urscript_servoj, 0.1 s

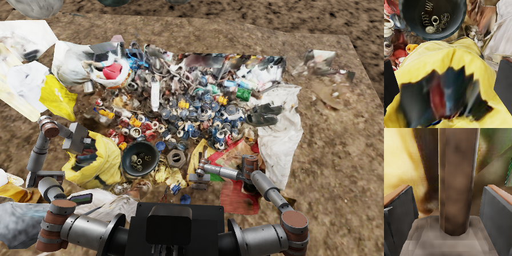R joints -44 91 2 -48 50 62 70, 352 -108 34, 6 -1 -100, 0 -100 1, 49. L joints -109 -41 83 -117 -78 119 46, 414 531 467, 1 -28 -96, -100 -2 0, 72. Camera -3 -42 1522, 47 0 -88, 4 -100 2
servoj([-0.7669, 1.5853, 0.0430, -0.8345, 0.8752, 1.0796, 1.2212]) # right
rq_move(83) # right
servoj([-1.9068, -0.7115, 1.4505, -2.0446, -1.3693, 2.0799, 0.7995]) # left
rq_move(0) # left

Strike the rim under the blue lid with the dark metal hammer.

servoj([-0.7209, 1.5391, 0.0400, -0.9867, 0.8868, 1.1629, 1.3103]) # right
rq_move(232) # right
